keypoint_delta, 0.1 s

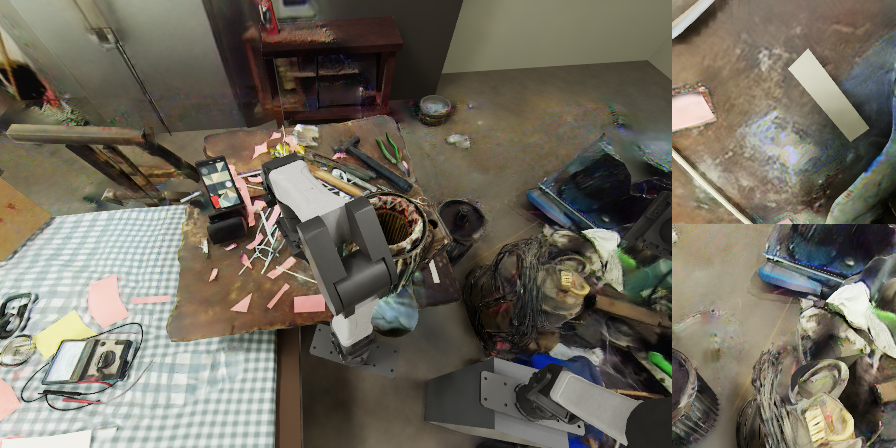R 596 517 281, 45 66 60, 80 -1 -60, 47. L -55 637 315, 10 99 -3, 85 -7 52, 45. Camera 728, -1 84 54, 100 1 0

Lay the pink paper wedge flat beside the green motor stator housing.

R500500500503500497496500502 L507494485493502511502498484
